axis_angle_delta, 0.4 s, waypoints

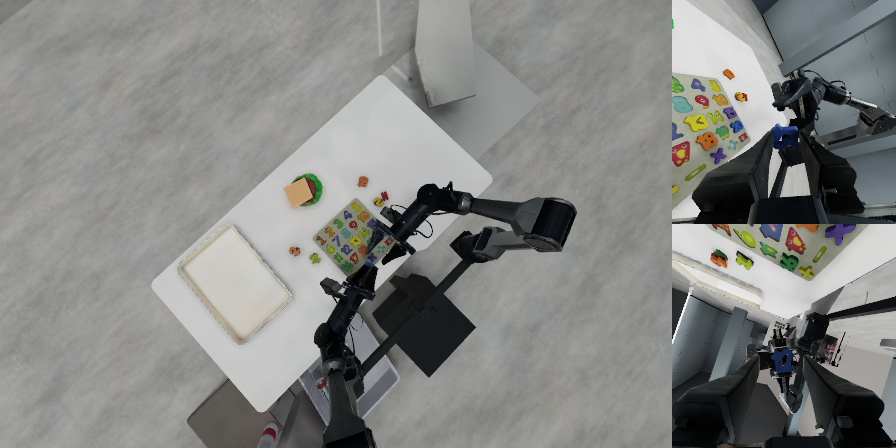R 209 -13 190, -11 93 -34, -93 -22 -28, 52. L 195 35 193, 27 -94 -19, -37 -28 89, 32. Camera 290 79 943, 9 -8 -99, -66 -75 0

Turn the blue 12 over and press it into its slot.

right position: 0.0 0.0 0.0; rotation: 0.83 0.29 -0.47 0.4; gripper: 5.3
left position: -0.3 -0.1 0.4; rotation: -0.86 -0.37 -0.35 1.0; gripper: 2.7
